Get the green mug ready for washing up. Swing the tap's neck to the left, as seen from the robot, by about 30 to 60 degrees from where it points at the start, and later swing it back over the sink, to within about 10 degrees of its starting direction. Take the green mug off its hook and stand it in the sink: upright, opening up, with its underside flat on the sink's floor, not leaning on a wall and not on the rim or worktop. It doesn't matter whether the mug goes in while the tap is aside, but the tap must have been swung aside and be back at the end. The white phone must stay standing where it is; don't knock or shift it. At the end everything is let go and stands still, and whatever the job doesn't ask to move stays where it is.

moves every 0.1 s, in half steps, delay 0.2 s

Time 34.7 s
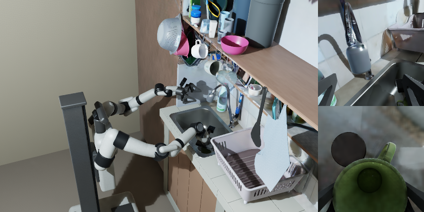C534 R581865673520589542588502453072e506812603 L567791711591501459459518411088e445829731

R506502500 L508498512493494508500
R505502498 L511504515489494513500
R504502500 L513502518488494515500
R505502498 L511494515489494513500
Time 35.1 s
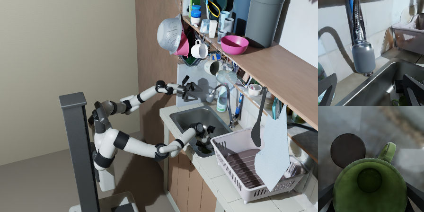C534 R582865673521588542589501454072e506813604 L569790713592507461461509408088e447826730

R503502497 L507496509493496508500
R503502497 L504498506
R504502495 L502504505
R503502497 L502504505
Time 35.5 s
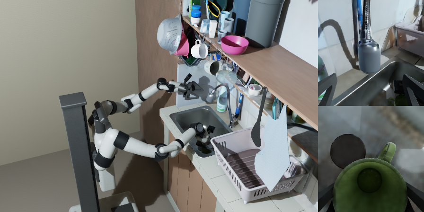C534 R582865673521588542589501454072e506813604 L570790714592511463462500407088e450823729

R501502496 L500504504
L500504504
R501502496 L500502504
L500502504
L500502504
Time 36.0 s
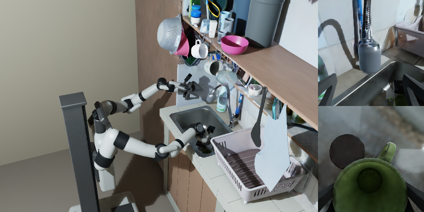C534 R582865673521588542589500454072e506813604 L570790714592511463463500407088e450823729

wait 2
R500502500500500500519
R500502500500500500519
R500502500500500500517
hold
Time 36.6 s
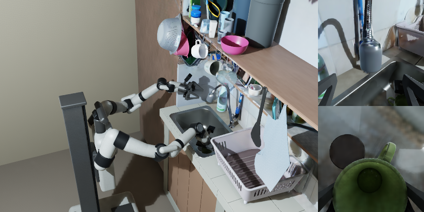C534 R582865673521588542589500454080e506813604 L570790715592511463463500407088e450823729

R502494501
R501496503
R499496502
R500472500
R500448500
R497422501503500499500
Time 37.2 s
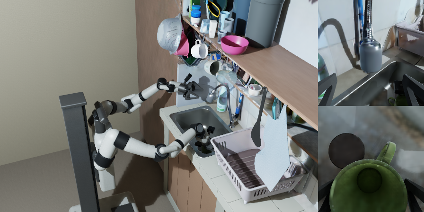C534 R582866673521588542589500454089e506813603 L570790715592511463463500407088e450823729

R497416497506502496500
R497448492
R495454485510504495500 L519502488
R490442481518504492500 L538506478
